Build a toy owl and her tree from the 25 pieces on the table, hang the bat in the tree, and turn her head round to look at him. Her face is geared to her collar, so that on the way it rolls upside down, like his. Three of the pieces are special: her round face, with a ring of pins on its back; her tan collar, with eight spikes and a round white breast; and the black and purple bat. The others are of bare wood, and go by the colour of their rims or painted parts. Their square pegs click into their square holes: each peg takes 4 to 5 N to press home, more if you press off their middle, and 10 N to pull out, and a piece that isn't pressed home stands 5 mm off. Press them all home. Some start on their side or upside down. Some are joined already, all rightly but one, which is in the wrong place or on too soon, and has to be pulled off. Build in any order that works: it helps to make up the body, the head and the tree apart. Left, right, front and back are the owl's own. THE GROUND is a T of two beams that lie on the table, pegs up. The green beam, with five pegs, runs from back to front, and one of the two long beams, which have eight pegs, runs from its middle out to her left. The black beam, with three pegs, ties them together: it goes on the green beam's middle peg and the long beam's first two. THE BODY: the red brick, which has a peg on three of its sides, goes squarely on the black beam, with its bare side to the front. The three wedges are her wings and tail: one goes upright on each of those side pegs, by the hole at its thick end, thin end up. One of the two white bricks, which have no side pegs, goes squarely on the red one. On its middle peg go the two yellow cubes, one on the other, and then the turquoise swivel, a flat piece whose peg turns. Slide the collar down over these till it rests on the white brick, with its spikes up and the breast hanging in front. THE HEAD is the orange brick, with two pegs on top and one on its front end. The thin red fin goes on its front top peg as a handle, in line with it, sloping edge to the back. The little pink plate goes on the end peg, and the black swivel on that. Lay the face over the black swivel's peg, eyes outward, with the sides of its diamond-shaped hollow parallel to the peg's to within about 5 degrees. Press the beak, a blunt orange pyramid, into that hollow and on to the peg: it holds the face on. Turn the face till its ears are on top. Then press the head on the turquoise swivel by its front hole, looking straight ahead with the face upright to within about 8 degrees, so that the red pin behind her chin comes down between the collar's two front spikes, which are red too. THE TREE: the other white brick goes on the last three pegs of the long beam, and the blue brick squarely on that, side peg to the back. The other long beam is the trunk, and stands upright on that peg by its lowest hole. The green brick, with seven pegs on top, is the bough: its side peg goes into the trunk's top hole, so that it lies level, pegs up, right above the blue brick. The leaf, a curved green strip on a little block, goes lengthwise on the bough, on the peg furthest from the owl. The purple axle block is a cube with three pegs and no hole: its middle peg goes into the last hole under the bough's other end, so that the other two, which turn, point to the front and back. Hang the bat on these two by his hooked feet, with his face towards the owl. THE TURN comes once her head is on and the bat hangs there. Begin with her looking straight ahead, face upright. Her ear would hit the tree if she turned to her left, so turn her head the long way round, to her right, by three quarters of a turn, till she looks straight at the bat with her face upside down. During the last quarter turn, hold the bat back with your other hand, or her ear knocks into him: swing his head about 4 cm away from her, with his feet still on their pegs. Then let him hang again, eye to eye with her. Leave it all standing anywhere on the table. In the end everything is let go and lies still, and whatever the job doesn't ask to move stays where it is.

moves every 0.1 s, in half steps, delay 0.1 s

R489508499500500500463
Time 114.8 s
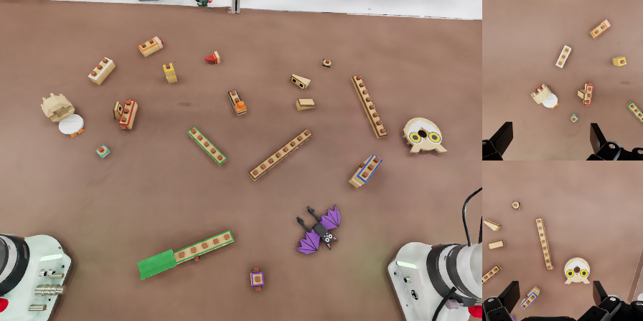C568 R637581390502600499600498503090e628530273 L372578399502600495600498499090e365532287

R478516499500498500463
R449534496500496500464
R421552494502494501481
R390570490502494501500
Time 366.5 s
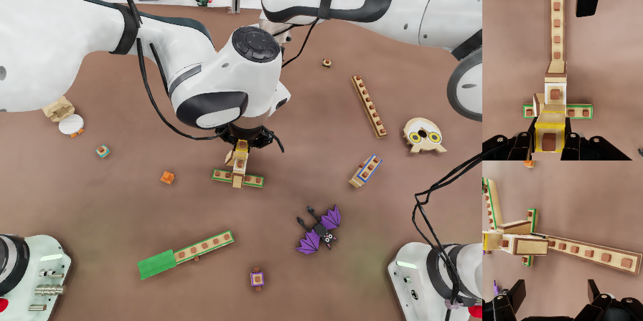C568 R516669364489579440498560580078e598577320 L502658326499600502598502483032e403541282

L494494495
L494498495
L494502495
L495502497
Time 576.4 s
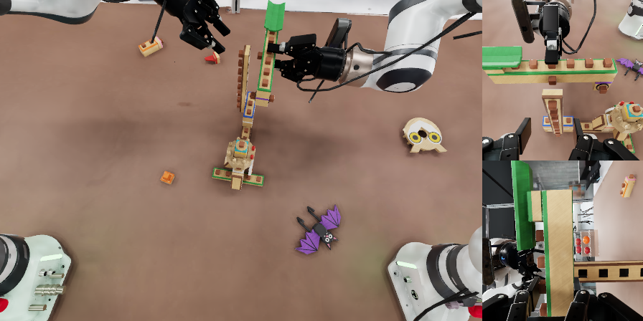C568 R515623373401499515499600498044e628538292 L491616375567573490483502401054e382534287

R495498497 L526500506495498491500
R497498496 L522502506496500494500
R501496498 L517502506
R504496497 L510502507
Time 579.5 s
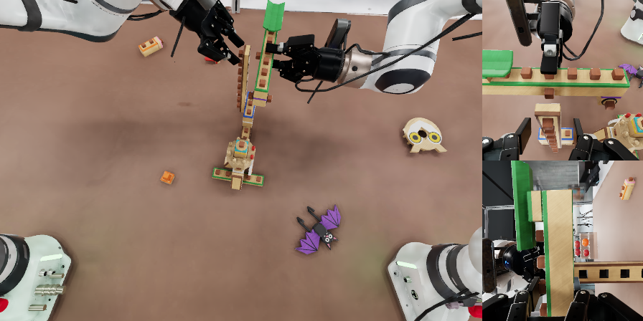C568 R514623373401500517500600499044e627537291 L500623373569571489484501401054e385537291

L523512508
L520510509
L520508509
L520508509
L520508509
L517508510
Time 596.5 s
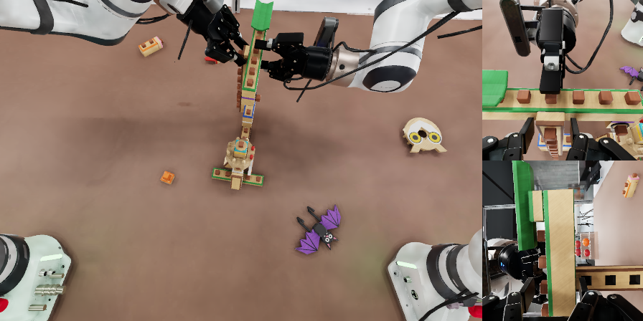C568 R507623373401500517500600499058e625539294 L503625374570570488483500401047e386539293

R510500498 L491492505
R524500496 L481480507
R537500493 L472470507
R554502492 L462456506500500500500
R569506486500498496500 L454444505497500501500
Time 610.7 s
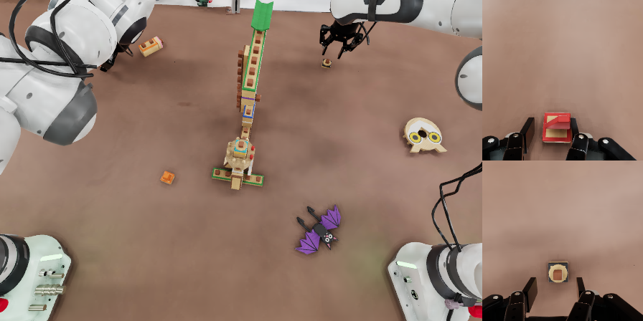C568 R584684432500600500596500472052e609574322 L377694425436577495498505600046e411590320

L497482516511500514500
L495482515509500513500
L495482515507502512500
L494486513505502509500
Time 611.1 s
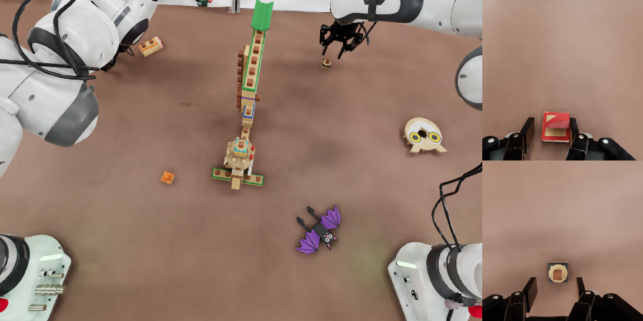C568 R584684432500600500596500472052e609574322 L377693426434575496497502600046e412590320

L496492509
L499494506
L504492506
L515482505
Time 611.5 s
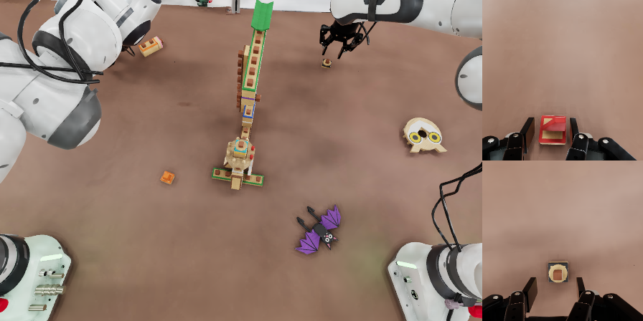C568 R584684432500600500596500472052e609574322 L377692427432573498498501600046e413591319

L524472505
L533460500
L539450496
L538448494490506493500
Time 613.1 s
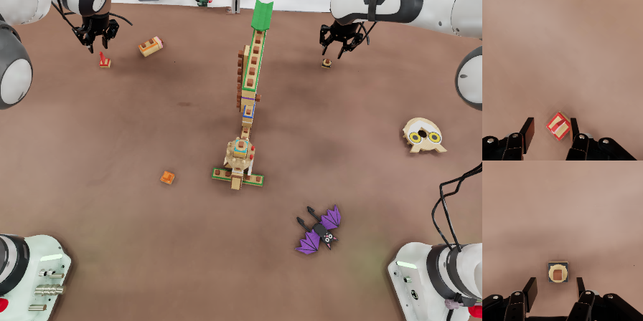C568 R584684432500600500596500472052e609574322 L376680430464593501575528560050e394568321

L517476477482586445500
L521482479486578449500
L522486482491568454500
L525494485496550463500
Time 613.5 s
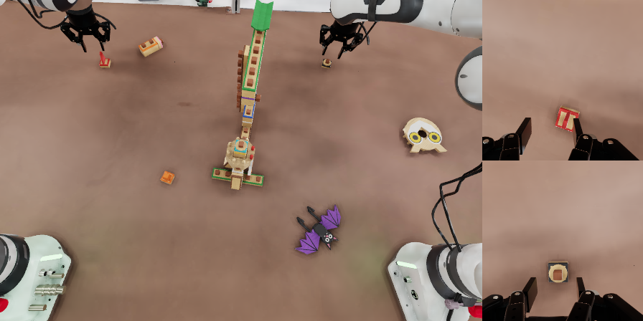C568 R584684432500600500596500472052e609574322 L374680429484599500596516521053e383563321

L528500487498536471500
L532502489502522477500
L536500490502514481500
L534494494501508483500
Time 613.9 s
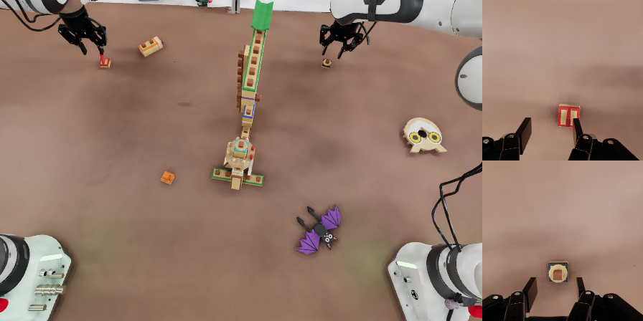C568 R584684432500600500596500472052e609574322 L373683428492600500600508505053e378562322

L531490495501506485500
L528486498502504486500
L527484499502504486500
L525484499502504486500
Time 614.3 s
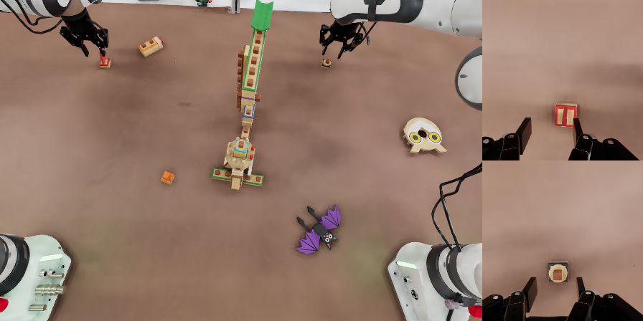C568 R584684432500600500596500472052e609574322 L374684427493600500600507503053e377562322

L525484499502504486500
L525484499502504486500
L521484497501504487500
L513484495500502491500
L507486494
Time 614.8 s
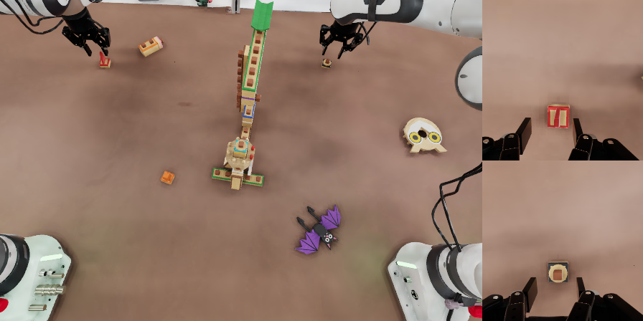C568 R584684432500600500596500472052e609574322 L377684428498600501600502502053e377561322

L503490495
L501496494
L501500494
L500504496
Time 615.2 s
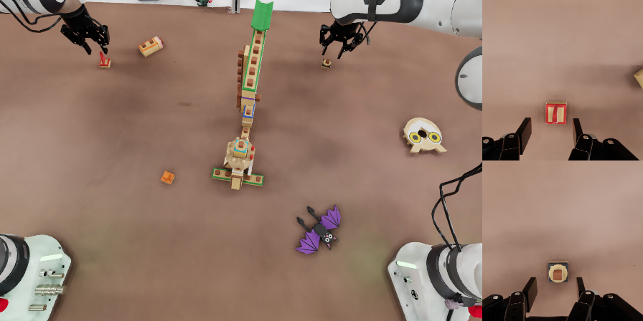C568 R584684432500600500596500472052e609574322 L377682428500600501600500501053e376560321

hold
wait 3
L502514501
L504528502500502500500
L504542502
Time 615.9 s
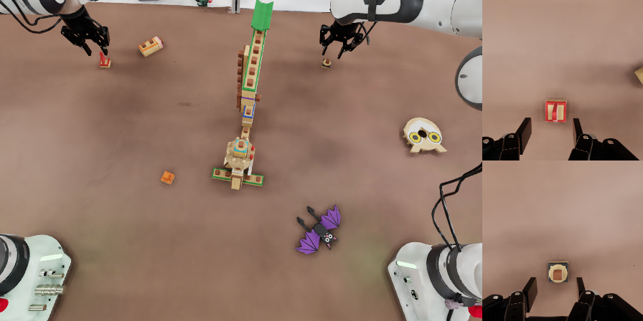C568 R584684432500600500596500472052e609574322 L377683427500600500600500501053e376560321

L503556504
L500560509
L499562513
L499554515
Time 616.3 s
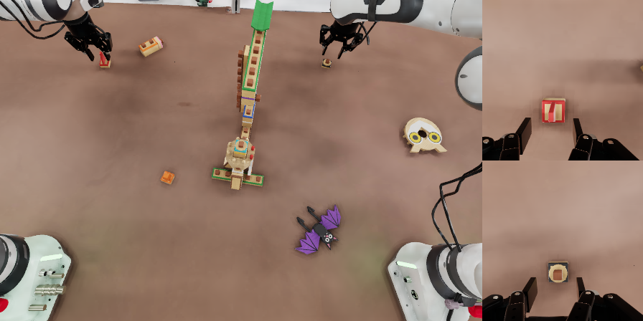C568 R584684432500600500596500472052e609574322 L378688425500600499600500501053e376562322

L499546517
L499534517
L498524519
L500516520
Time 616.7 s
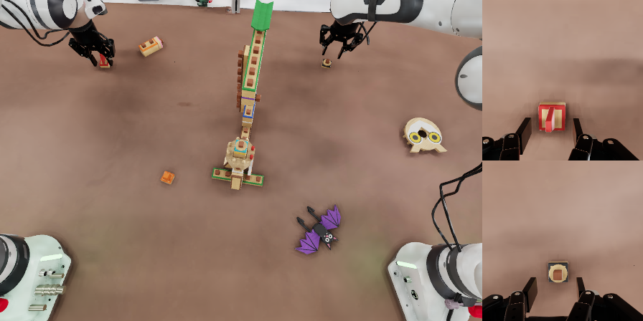C568 R584684432500600500596500472052e609574322 L378693424499600499600501501053e377564323

L500514520
L500512520
L500512520
L499512517
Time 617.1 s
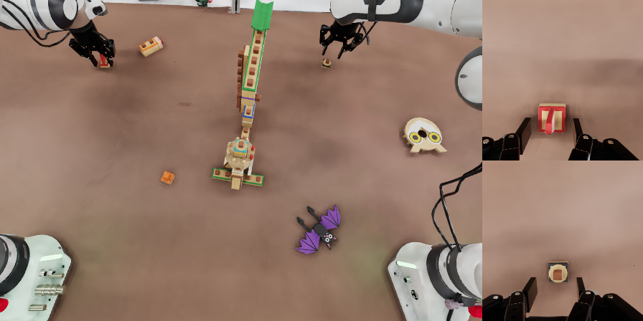C568 R584684432500600500596500472052e609574322 L378693425500600499600500501053e377565324

L499510515
L499508511
L501504507
hold
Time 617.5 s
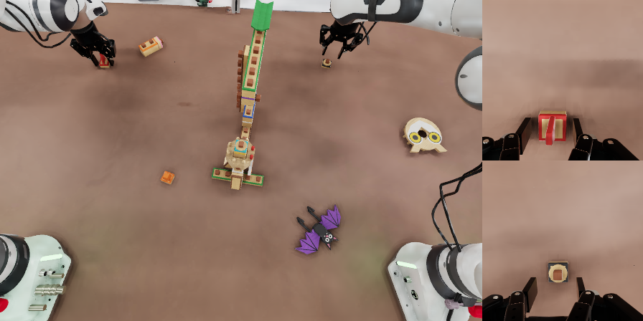C568 R584684432500600500596500472052e609574322 L377695427500600501600500501053e376566325

hold
L501496498498500499460
L499496497498500499460
L500498496498500499460
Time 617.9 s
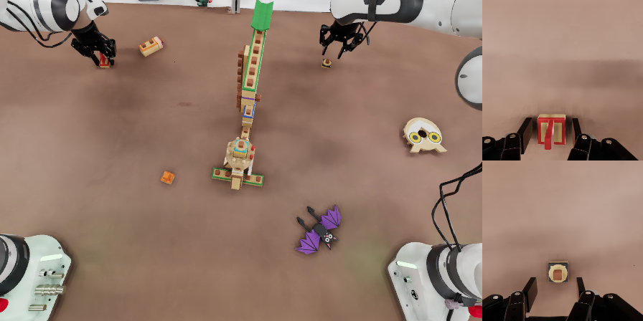C568 R584684432500600500596500472052e609574322 L378695428500600501600500501042e376567325

L500498496497500501466
L501498494497500501469
L501498494497500501469
L500498496499500502469
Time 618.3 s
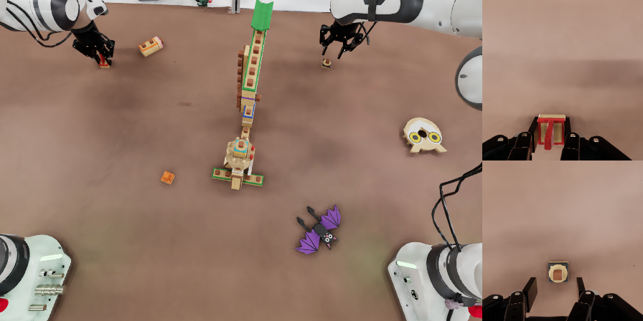C568 R584684432500600500596500472052e609574322 L378695427500600501600500501031e376567325

hold
hold
hold
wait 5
L496498498
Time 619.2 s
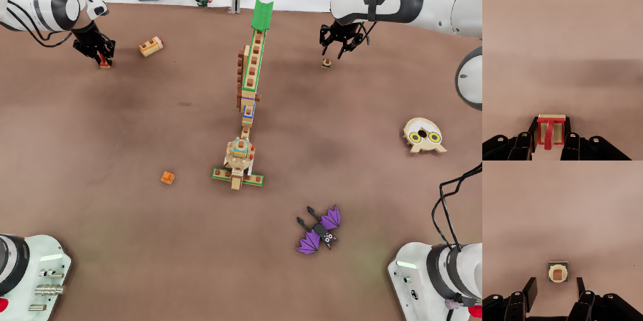C568 R584684432500600500596500472052e609574322 L378695427500600500600500500031e376567325

L495498497
L494498499
L494498499
L495498497
L496498498
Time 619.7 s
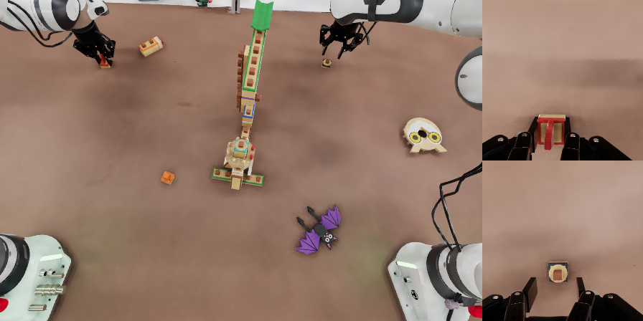C568 R584684432500600500596500472052e609574322 L378695427500600500600500500031e377567325

hold
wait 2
L499496497
L499490497
L497480496
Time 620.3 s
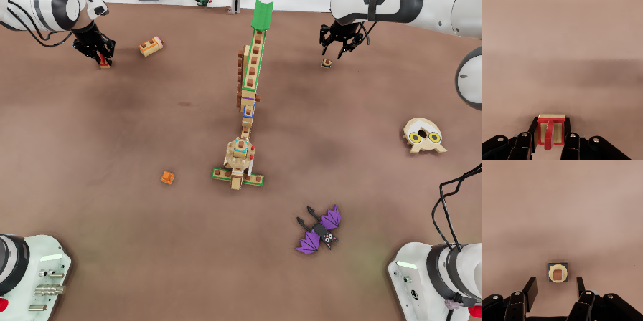C568 R584684432500600500596500472052e609574322 L378695427499600501600501501031e377566325

L499470497
L503458499498504499490
L506448501498506499490
L528446511500518500490
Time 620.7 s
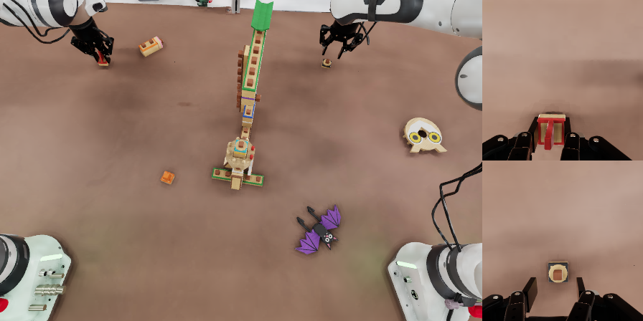C568 R584684432500600500596500472052e609574322 L378691427499600500600501500031e377565324

L549448523501530498490
L585454540501552498490
L612460557499568497490
L632466571499582497490
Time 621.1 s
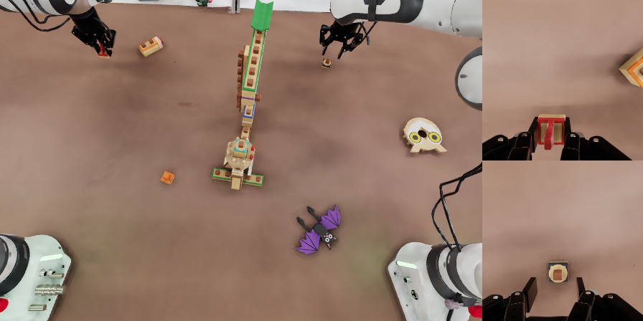C568 R584684432500600500596500472052e609574322 L385683429498600500599502486031e378563322

L639474585501588498490
L637488593502588496490
L632498595502586496490
L611516588502574496490
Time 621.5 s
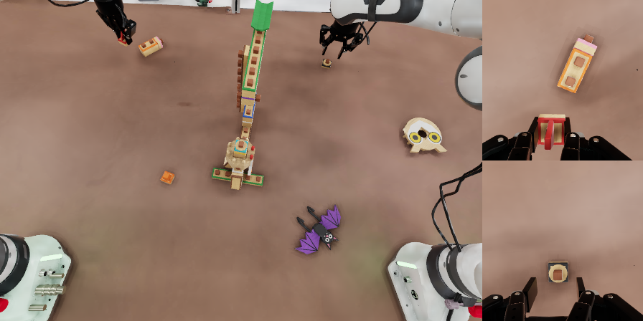C568 R584684432500600500596500472052e609574322 L405674436498600500585502447031e382569325

L592528581502562496490
L561542564502544496490
L538550551501530494490
L520548538501518494490
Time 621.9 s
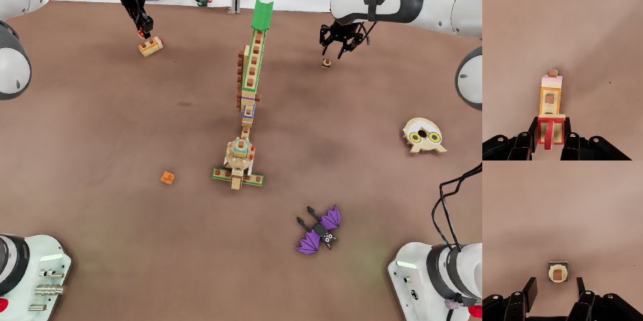C568 R584684432500600500596500472052e609574322 L418675443497600500567502426031e387583330

L509542528501512494490
L505530522501508494490
L502520519501508494490
L501514516501506494490
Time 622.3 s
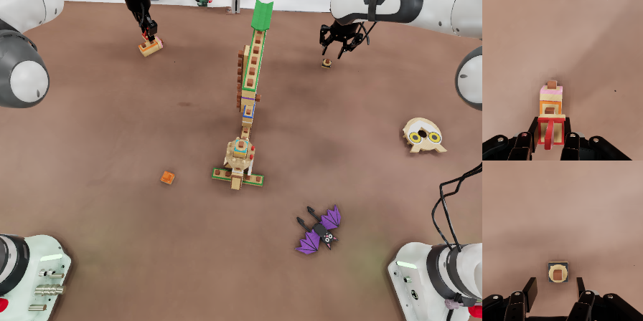C568 R584684432500600500596500472052e609574322 L420680445497600500564502424031e388591332

L502510514501506494490
L501512512501506494490
L501512512501506494490
L501512512501506494490
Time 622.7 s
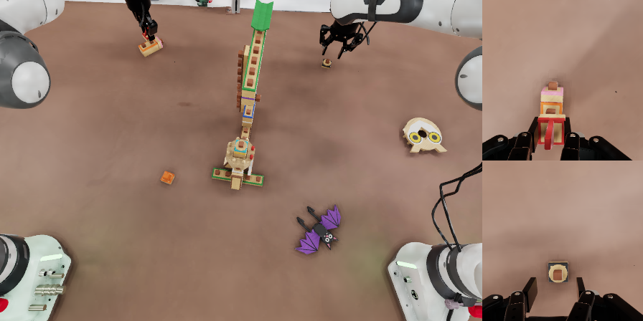C568 R584684432500600500596500472052e609574322 L420680446497600501564502423031e388591332

L501512512501506494490
L504510511500504496490
L503506508
L504502506
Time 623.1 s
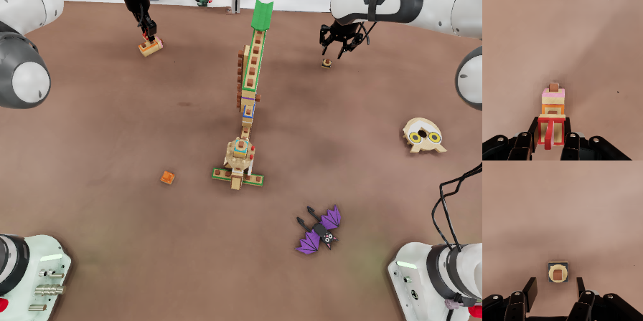C568 R584684432500600500596500472052e609574322 L419682447499600500563501422031e387593333

L504498500
L504496497
L502496496
L500496496
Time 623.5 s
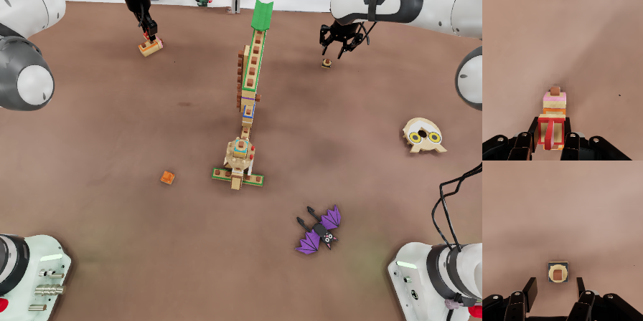C568 R584684432500600500596500472052e609574322 L420682448500600501562501422031e387596333

hold
hold
hold
hold
hold
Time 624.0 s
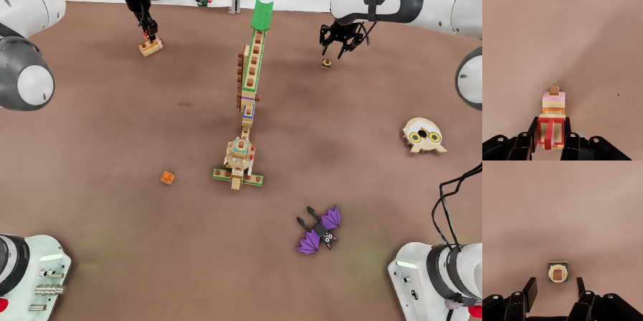C568 R584684432500600500596500472052e609574322 L420682448500600501562500422031e387596333

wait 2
L496504498
L496508498
L496512498
L496514498e498492499
L496514498e498492499
L497514501
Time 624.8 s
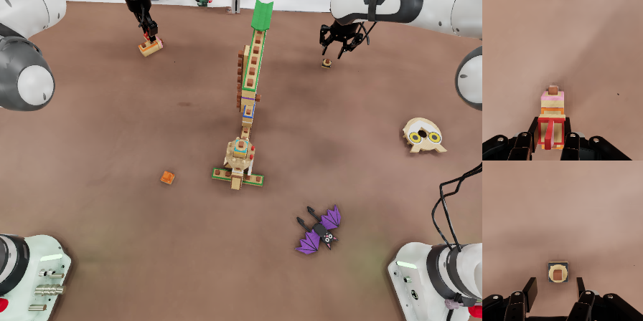C568 R584684432500600500596500472052e609574322 L420682447499600500562500421031e387596333

L499510502
L500508504
L500506504
L500506504e498494499
L500506504
L500506504
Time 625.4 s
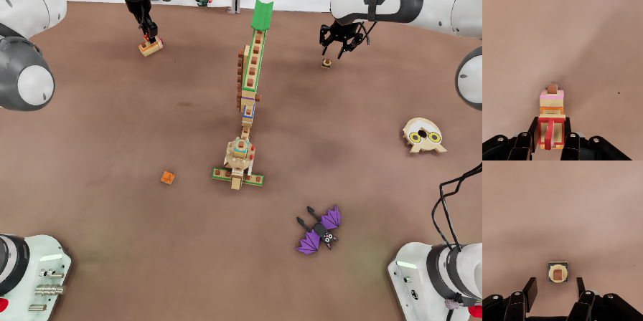C568 R584684432500600500596500472052e609574322 L420683447499600500562500421031e387596333

L500504504
hold
hold
hold
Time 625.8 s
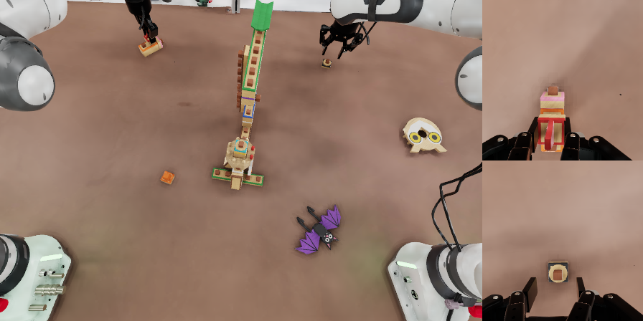C568 R584684432500600500596500472052e609574322 L420684447499600500562501422031e387596333

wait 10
L504500502
L504502502
L504504502e500498500
L502506501e500498500
L503508499e500498500
L502508501e500498500
L502510501
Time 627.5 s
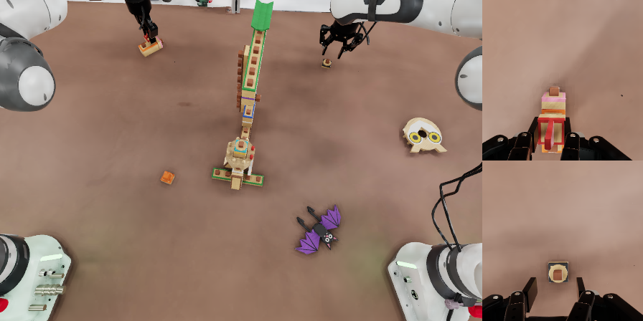C568 R584684432500600500596500472052e609574322 L420684447499600501562501422031e387596333

L502512501e500500500
L500512500e498496499
L501512498e498494499
L502508501e498492499
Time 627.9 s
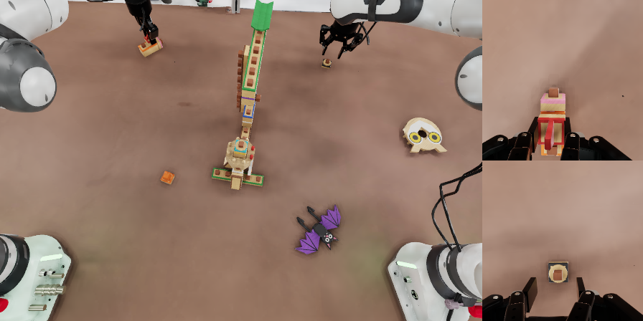C568 R584684432500600500596500472052e609574322 L420686447499600500562501422031e387597333

L502506501
L502506501e498490499
L502506501e498490499
L500506500e498490499
L500506500e498490499
L500506500e498490499
L500506500e498490499
L500506500e498490499
L502504501e498490499
Le498490499
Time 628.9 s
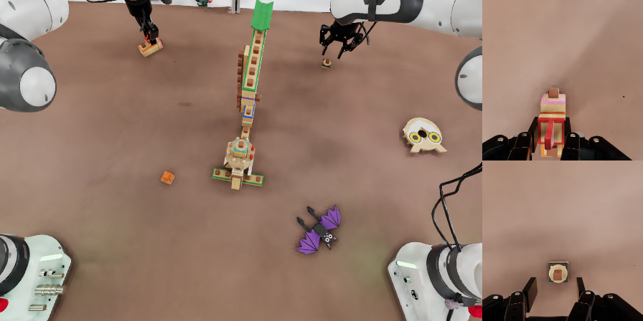C568 R584684432500600500596500472052e609574322 L420686447499600500562501422031e387597333

Le499490497
L501508498e500498500
L499514497e500506500
L498520495497500501490
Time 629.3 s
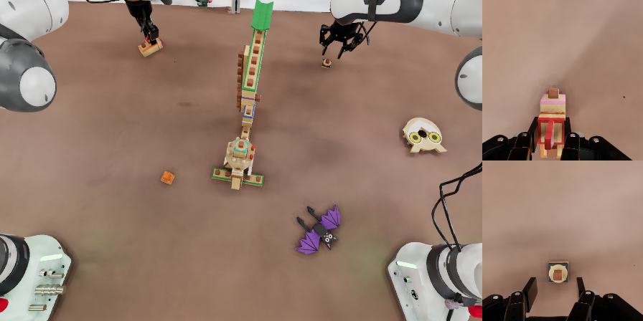C568 R584684432500600500596500472052e609574322 L420687447499600500562501422031e387598334

L497524492
L498528490
L497534488
L497538488
L496544485
L496548485495500502490
L494552484495500502490e501524503
L495556482495500502490
L495560482495500502490
L495560482495500502490
L495562482495500502490
L495562482495500502490
L495562482495500502490
L495562482495500502490
L495562482495500502490
L495562482495500502490
L495562482495500502490
L495562482495500502490
L495562482495500502490
R500514500 L495562482495500502490
R500528500 L495562482495500502490
R500542500 L495562482495500502490
R498550504 L495562482495500502490
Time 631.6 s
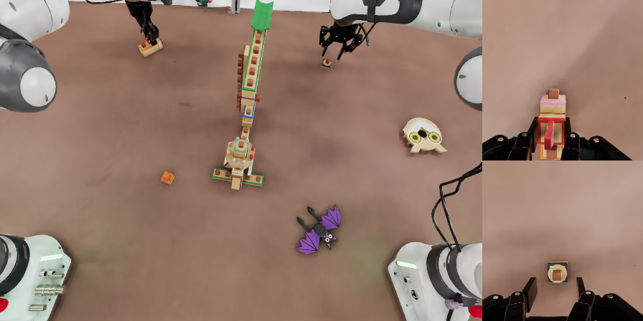C568 R584686432500600500596500472052e609575323 L420687447500600501562501422031e387598334

R498550504 L495562482495500502490
R497546505 L495562482495500502490
R497536505 L495562482495500502490
R497528505 L495562482495500502490
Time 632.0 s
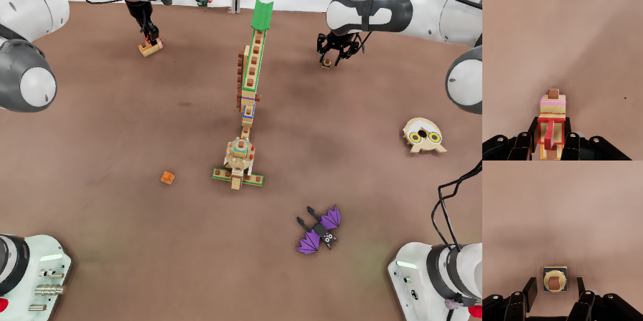C568 R585693431500600499596500472052e609578324 L420687447500600501562501422031e387598334

R496518505 L495562482495500502490
R496510505 L495562482495500502490
R496504505 L495562482495500502490
R496500505 L495562482495500502490
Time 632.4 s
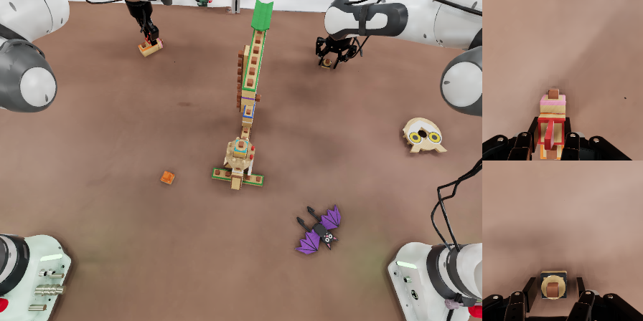C568 R585696431500600499596500472052e609580325 L420687447500600501562501422031e387598334

R496500505 L495562482495500502490
R496500503 L495562482495500502490
R496502503 L495562482495500502490
L495562482495500502490
L495562482495500502490
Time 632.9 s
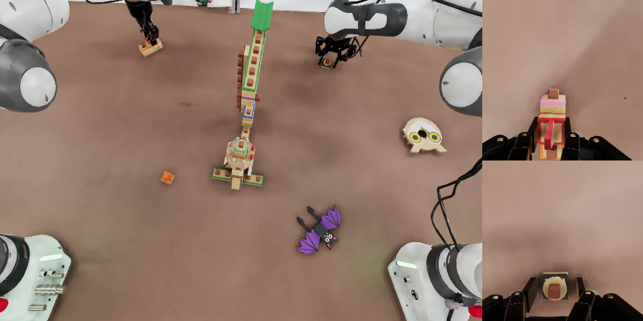C568 R584696432500600500596500472052e609580325 L420687447500600501562501422031e387598334

L495562482495500502490
L495562482495500502490
L495562482495500502490
R500498500498498499460 L495562482495500502490
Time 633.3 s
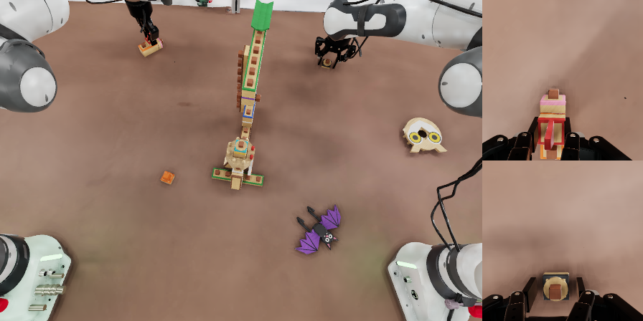C568 R584697432500600500596500472052e608581325 L420687447500600501562501422031e387598334

R500498500498498499460 L495562482495500502490
R501500498498498499460 L495562482495500502490
R502500496498500499465 L495562482495500502490
R503500495498500499469 L495562482495500502490
